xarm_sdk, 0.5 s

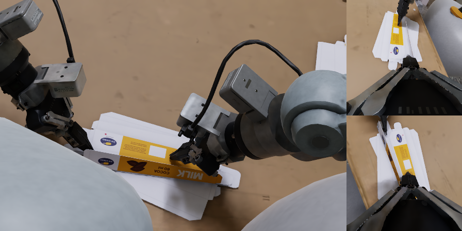R 374 65 18, 17 44 -88, 93 -36 -1, 0. L 360 188 20, -29 -71 -64, -95 13 29, 0. Camera -50 191 844, 51 -12 -85, 7 -98 18
right.set_servo_cartesian([373.5, 64.7, 18.1, -179.6, -28.2, 68.8])
right.set_gripper_position(0)
left.set_servo_cartesian([359.7, 187.5, 20.5, 155.5, -45.2, -79.7])
left.set_gripper_position(0)

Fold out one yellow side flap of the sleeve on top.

right.set_servo_cartesian([374.9, 60.5, 14.1, -179.9, -27.7, 68.7])
left.set_servo_cartesian([353.8, 191.7, 17.2, 154.3, -44.6, -78.7])
left.set_gripper_position(223)
